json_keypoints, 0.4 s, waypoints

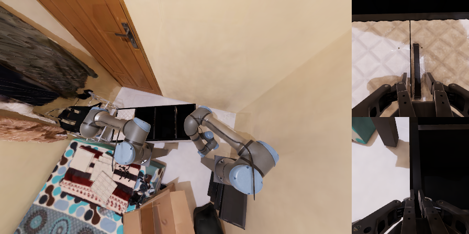R 232 -78 345, -10 49 -87, 98 19 0, 11. L 264 902 338, 9 -43 -90, -98 -20 0, 40. Camera 71 -20 1598, 31 15 -94, 18 -98 -10
{"right": {"points": [243.2, -136.2, 449.3, 216.5, -80.4, 345.3, 246.9, -74.6, 345.2]}, "left": {"points": [253.4, 953.6, 446.1, 234.7, 896.2, 338.2, 293.1, 907.9, 338.3]}}

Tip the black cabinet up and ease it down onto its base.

{"right": {"points": [241.0, -133.5, 446.2, 214.0, -77.9, 342.3, 243.6, -71.9, 342.2]}, "left": {"points": [253.5, 951.9, 443.4, 234.8, 894.5, 335.5, 293.1, 906.1, 335.6]}}
